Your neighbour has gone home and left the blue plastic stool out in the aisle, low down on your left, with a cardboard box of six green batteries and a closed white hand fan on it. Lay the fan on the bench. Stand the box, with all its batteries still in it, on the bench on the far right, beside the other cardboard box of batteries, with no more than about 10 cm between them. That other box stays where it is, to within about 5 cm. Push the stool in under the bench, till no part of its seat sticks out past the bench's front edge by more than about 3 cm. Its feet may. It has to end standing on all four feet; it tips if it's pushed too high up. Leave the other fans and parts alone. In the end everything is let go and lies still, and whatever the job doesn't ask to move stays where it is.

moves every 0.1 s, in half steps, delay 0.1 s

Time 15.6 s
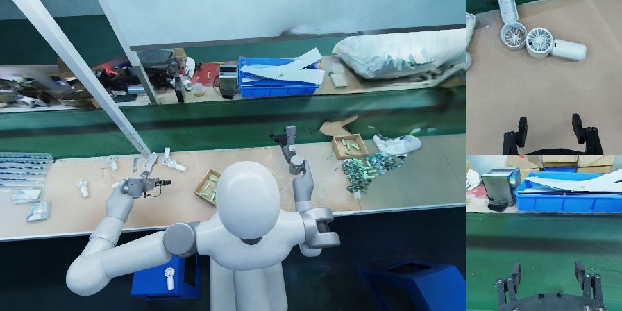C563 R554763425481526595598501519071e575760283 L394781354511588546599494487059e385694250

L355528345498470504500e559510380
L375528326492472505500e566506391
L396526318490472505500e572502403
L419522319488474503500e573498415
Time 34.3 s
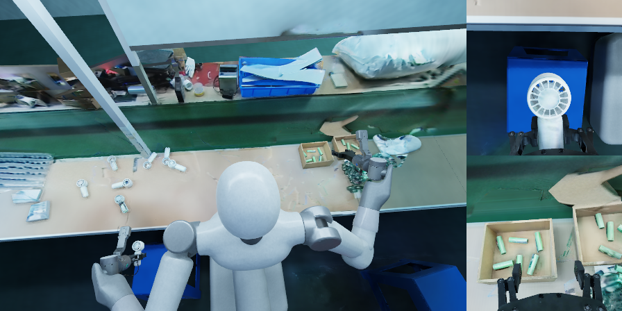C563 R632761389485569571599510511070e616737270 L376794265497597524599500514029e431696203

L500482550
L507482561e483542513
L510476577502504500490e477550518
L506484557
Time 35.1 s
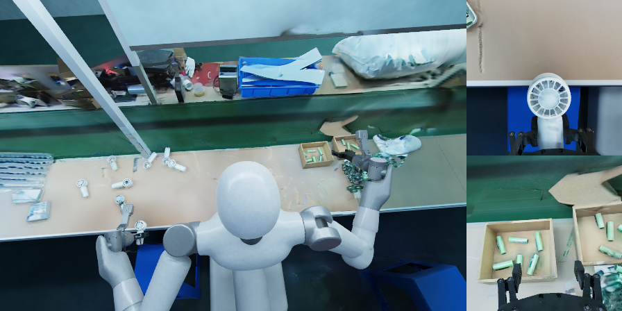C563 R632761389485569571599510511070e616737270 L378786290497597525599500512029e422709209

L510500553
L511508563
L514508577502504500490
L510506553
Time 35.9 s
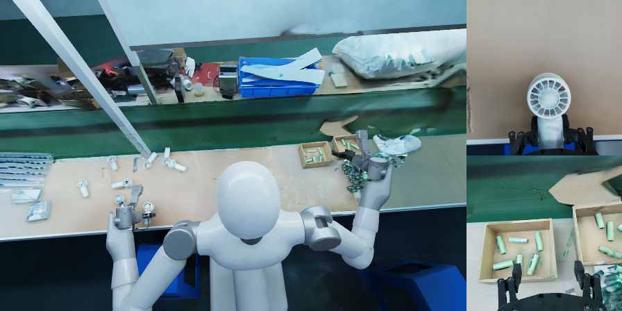C563 R632761389485569571599510511070e616737270 L381789312497597526600500509029e408717221

L507520541500504500490
L510532553
L512528553e468508546
L506524529e476492528
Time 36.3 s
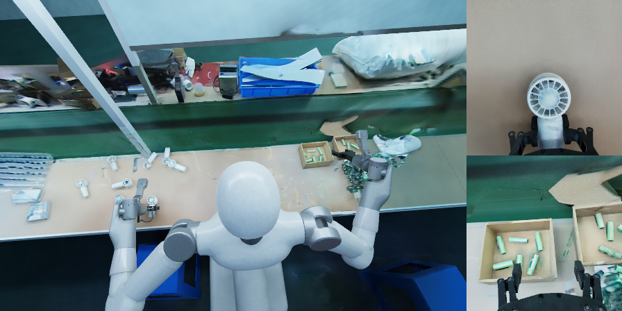C563 R632761389485569571599510511070e616737270 L383794324498597526600500508029e401718230

L499528508
L502520500498500500527
L502508500498500500527
L500502500500502500522
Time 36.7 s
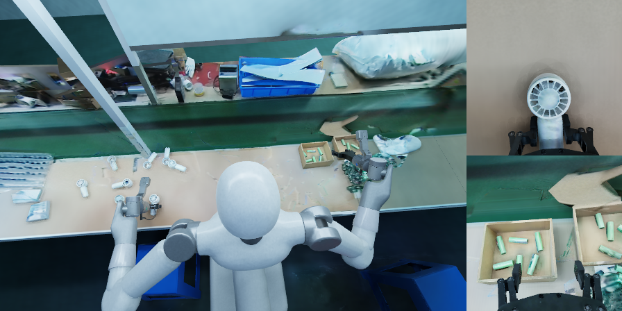C563 R632761389485569571599510511070e616737270 L384798326498597526600500507041e398718234

L500502498500500500506
hold
hold
hold
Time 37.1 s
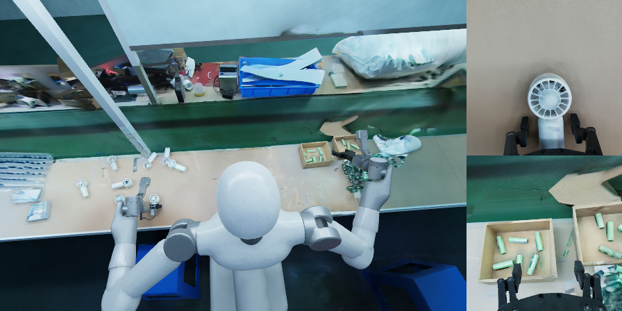C563 R632761389485569571599510511070e616737270 L384799326497597526600501507055e398717233

L500454494
L499406490
L488392471502500500508e488404467
L478402446498502504508
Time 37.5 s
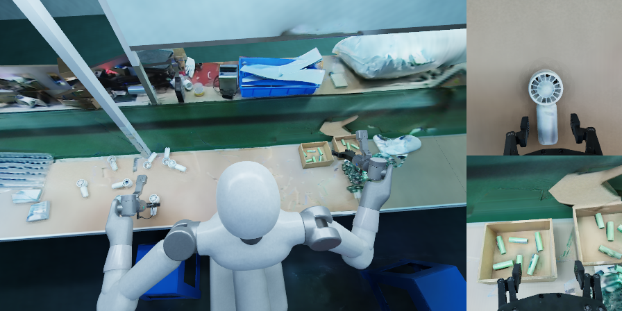C563 R632761389485569571599510511070e616737270 L384786325499596527600499508056e398711230

L477408432498502504513
L477408430498500502509
L483448455498498502505
L489486483
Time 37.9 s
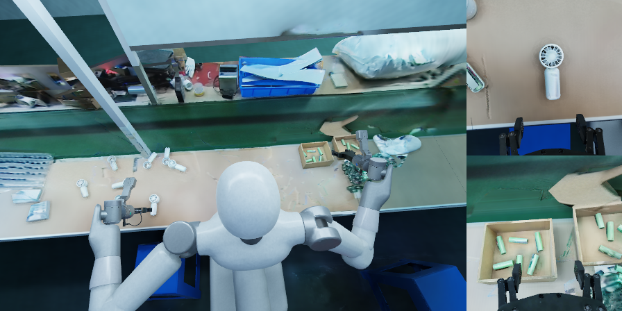C563 R632761389485569571599510511070e616737270 L381768313499596526600499507069e401695221

hold
hold
hold
L486504495500498504500e502500498
L453522482501492508500e511506491
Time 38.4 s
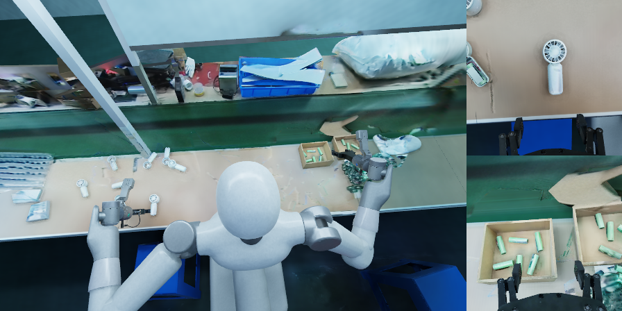C563 R632761389485569571599510511070e616737270 L380767312498597526600500507070e402694220

L411548457503482514500e519514481
L377572424502474520500e532522474
L364596383496472526500e540528469
L372620342490474527500e547536467
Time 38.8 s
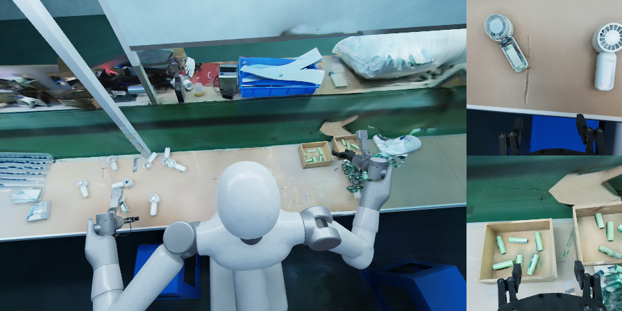C563 R632761389485569571599510511070e616737270 L359778301481595526597514520070e407697216

L398642306486478525500e555540468
L443658279480484521500e561544468
L497668269475492514500e564548473
L551670279473502508500e564548479
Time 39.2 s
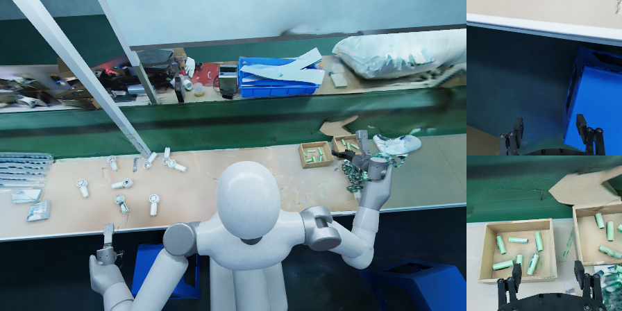C563 R632761389485569571599510511070e616737270 L340807261461591512590535527070e418705210

L599666301474512500500e563548485
L635654334477518490500e559544490
L650634371483518485500e553540494
L645606407489518485500e544534497
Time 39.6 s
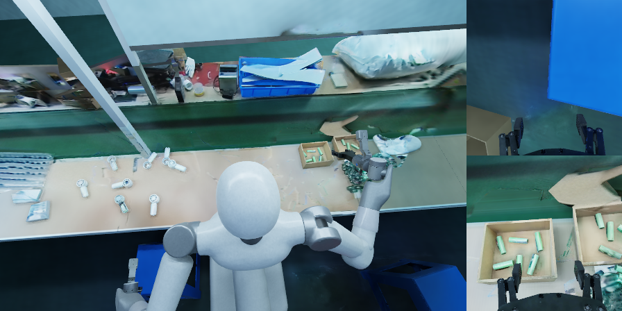C563 R632761389485569571599510511070e616737270 L360838223461592501592538511070e430714207

L621576437493516485500e534524499
L577544466497510490500e520516500
L529518488e508508501
L506506498
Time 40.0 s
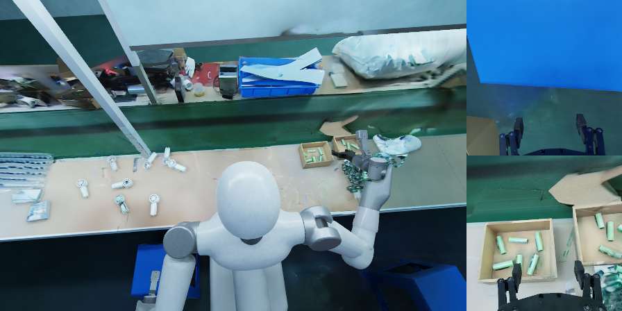C563 R632761389485569571599510511070e616737270 L380851212469595500595531500070e436718207

hold
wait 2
L500530502
L500560502
L499570508
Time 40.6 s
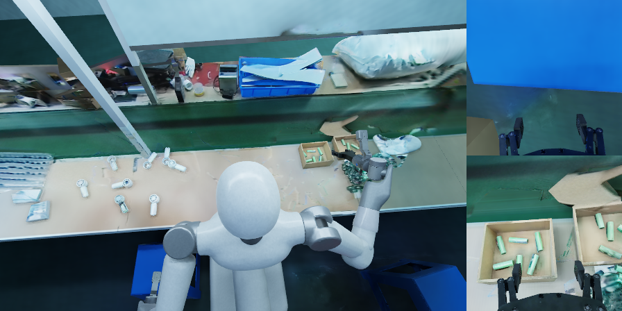C563 R632761389485569571599510511070e616737270 L381856211469595500595531500070e436722209

L500572506
L500574506
L500570506
L497544518
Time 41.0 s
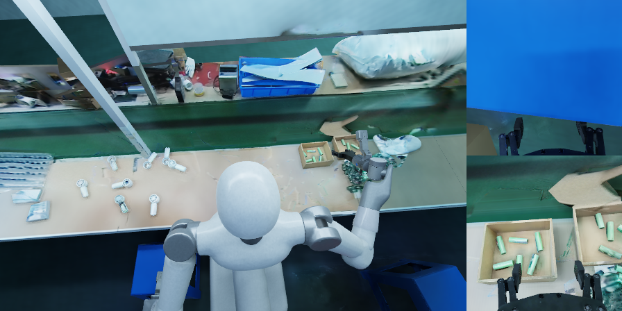C563 R632761389485569571599510511070e616737270 L381870211469595500595531500070e434735217

L496518528
L493504534
L495500538
L493500560506502500500
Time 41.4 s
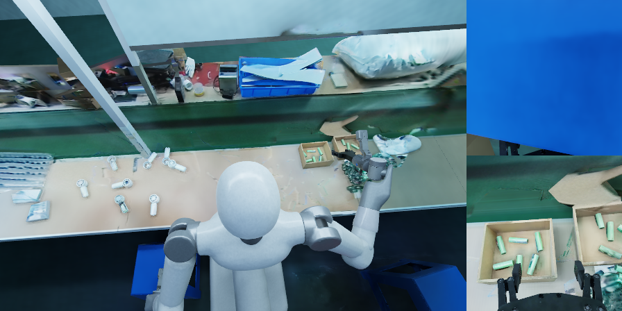C563 R632761389485569571599510511070e616737270 L381874215469595498595531500070e433739222

L489502585512504501500
L489502595514504501500
L489500595514504499500
L489500595514504499500
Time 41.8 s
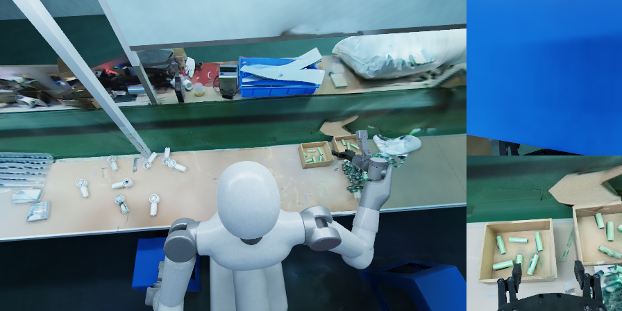C563 R632761389485569571599510511070e616737270 L380875226469595503595531500070e433740222

L489500593514502501500
L489500597514502501500
L489498595514504499500
L489498591514504499500
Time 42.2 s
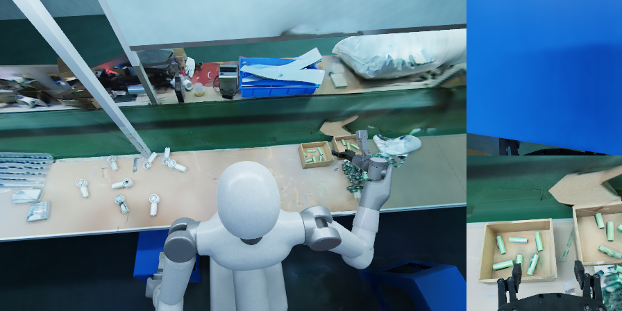C563 R632761389485569571599510511070e616737270 L379875239470595508595530500070e432741224

L489498593514504501500
L491498596514502501500
L500500500500500500500
L500500500
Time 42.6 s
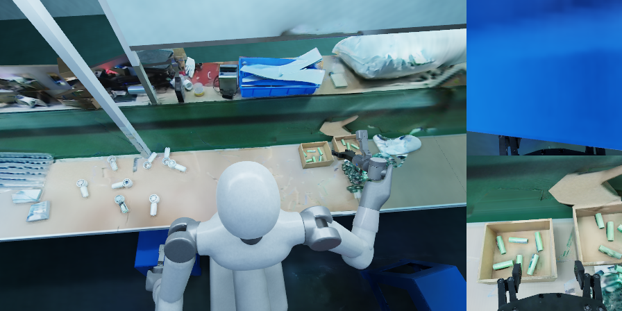C563 R632761389485569571599510511070e616737270 L378875251470594514595530501070e431743226

L501500482
L500500494
L500500494
L500500496
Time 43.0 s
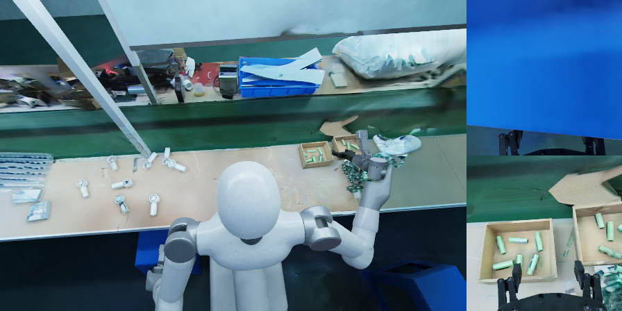C563 R632761389485569571599510511070e616737270 L378875251470594514595530501070e431743226

L500500496
hold
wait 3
L499498510
L498498520
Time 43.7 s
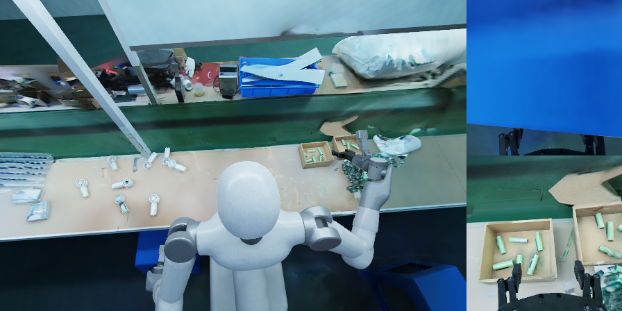C563 R632761389485569571599510511070e616737270 L378875250470594514595530501070e431743226

L497498534
L497498544
L493496564508502501500
L491496586514504499500
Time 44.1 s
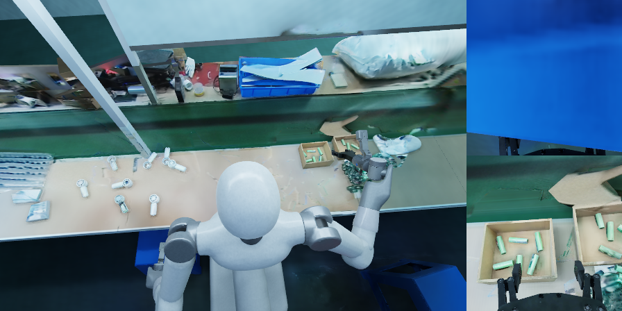C563 R632761389485569571599510511070e616737270 L378875253470595512595530501070e431743227

L490496606518504499500
L490494606518504499500
L493496598516504499500
L493496596516504501500
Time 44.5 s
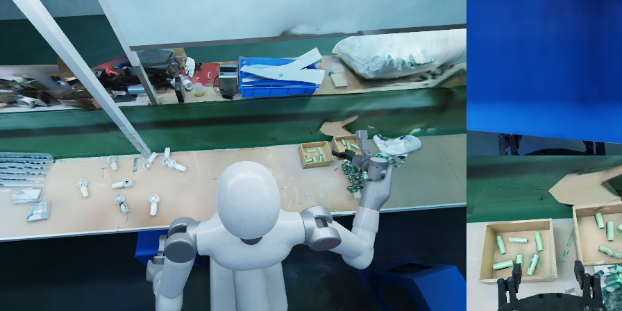C563 R632761389485569571599510511070e616737270 L377875268471594520596529501070e430746231

L491494596516504501500
L491494596514504499500
L491494596514504499500
L493494596516504501500
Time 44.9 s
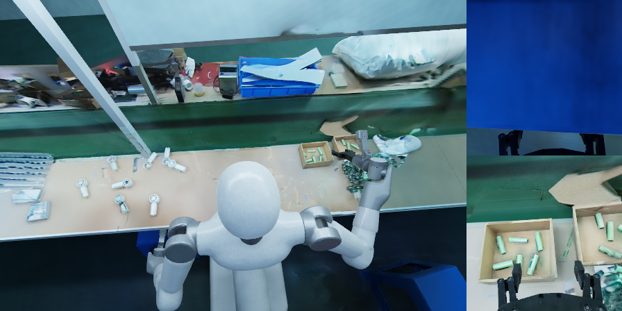C563 R632761389485569571599510511070e616737270 L375875281471592527596529502071e429748235

L500500500500500500500
L500500500500500500500
L501504482
L499500514
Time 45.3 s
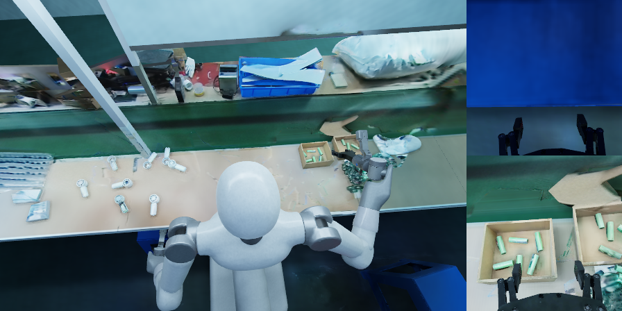C563 R632761389485569571599510511070e616737270 L375875282471592528596529502071e429749236

L500500506
L500500506
L500500504
L500500506
hold
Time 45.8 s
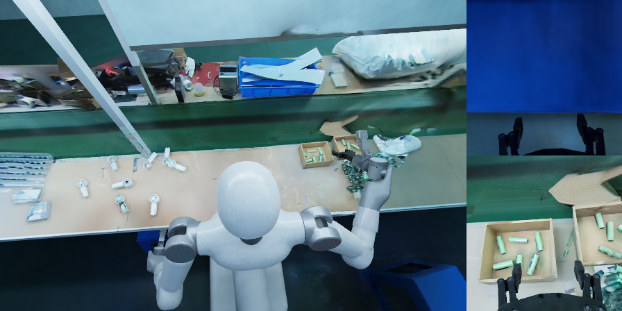C563 R632761389485569571599510511070e616737270 L375875284471591529596529502071e429749237

hold
hold
hold
L499498514
L498498528504500500500
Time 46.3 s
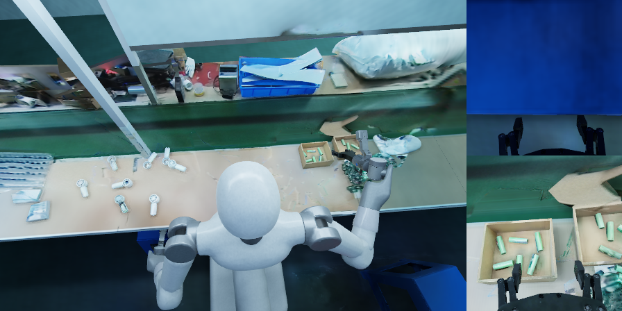C563 R632761389485569571599510511070e616737270 L375875284471592528596529502071e429749237

L497496540506502500500
L495498536
L496498526
L497494536506502500500
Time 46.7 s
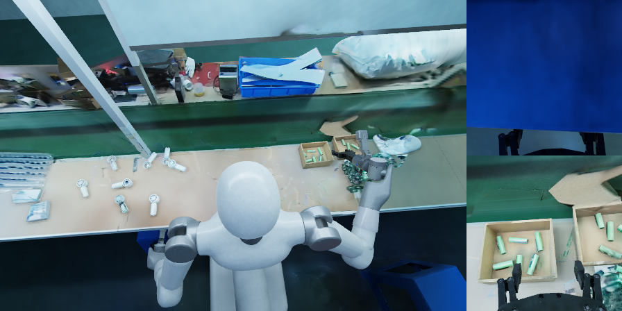C563 R632761389485569571599510511070e616737270 L375875288472591529596529502071e428750239

L497494538506502500500
L497494540506502500500
L496494532506502500500
L496496526
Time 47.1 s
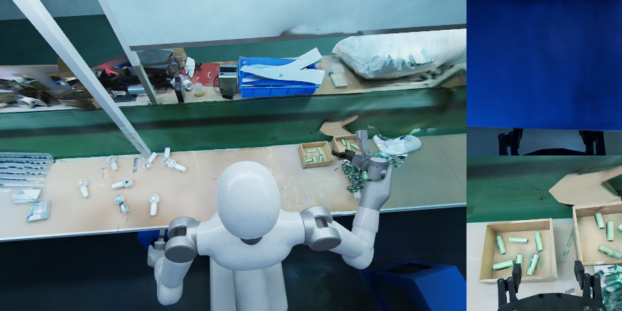C563 R632761389485569571599510511070e616737270 L375875292472591531596529502071e428751241

L498496526
L498494532
L497494534506502500500
L497494534508502501500
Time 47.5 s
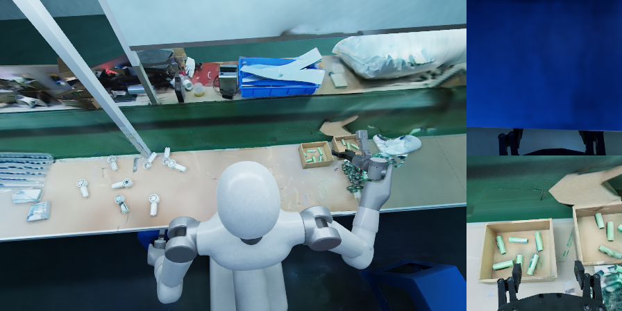C563 R632761389485569571599510511070e616737270 L374875293472591531596529502071e428751242

L498494526
L499494518
L499494518
L499494518
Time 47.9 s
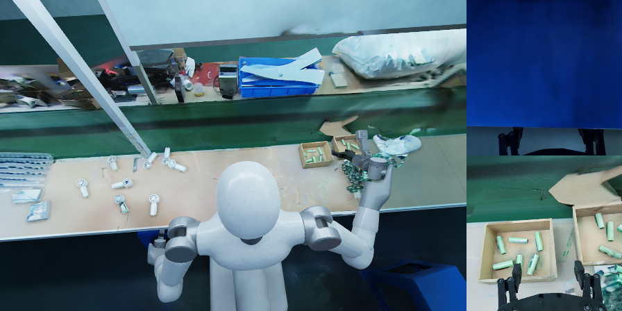C563 R632761389485569571599510511070e616737270 L374875296472590533596529502071e427752243

L499494518
L499494518
L499494516
L499496516
L499496514
L499496514
L499496512
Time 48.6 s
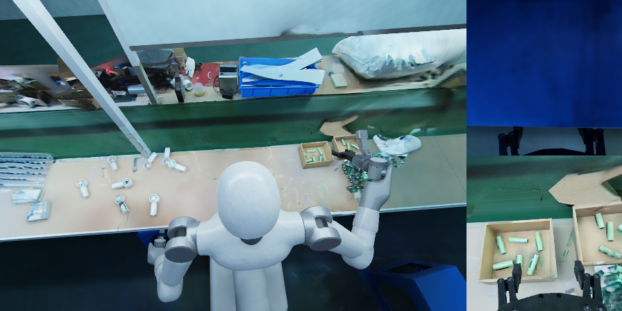C563 R632761389485569571599510511070e616737270 L374875296472590533596529502071e427752243

L499496510
L500498506
L500498504
hold
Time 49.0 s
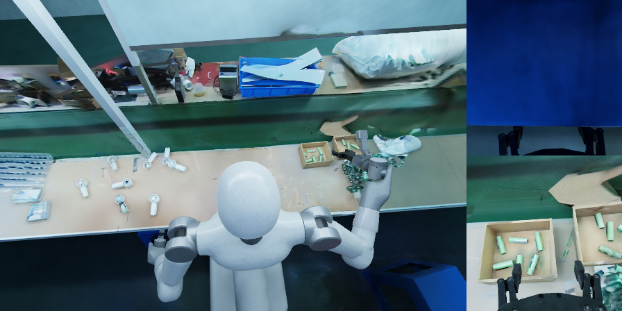C563 R632761389485569571599510511070e616737270 L374875297472590534596529502071e427752243

hold
hold
hold
L501498482504502500500
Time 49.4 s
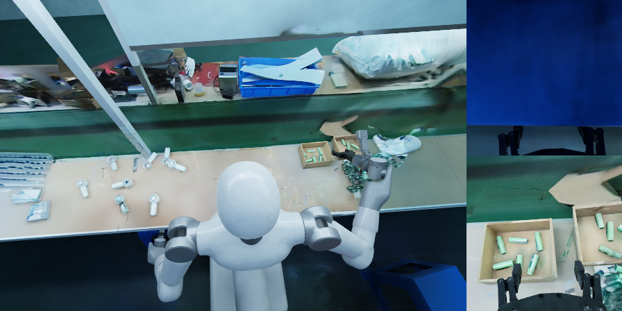C563 R632761389485569571599510511070e616737270 L374875298472590534596529502071e427752243

L503496466508504501500
L502500452506502500500
L502504448504500500500
L504508450
